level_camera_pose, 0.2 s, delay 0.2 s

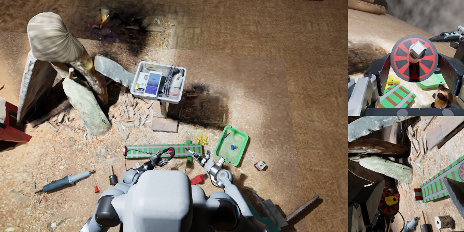R 89 1309 315, -73 29 62, 30 95 -10, 75. L -16 1283 302, 83 1 56, 53 -33 -78, 56. Camera 1568, 0 92 40, 100 0 0
R522827329427529562530595490075 L496821325583501556553467422056

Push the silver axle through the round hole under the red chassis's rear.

R517825325421513560502598482074 L496821326583500556553466422015
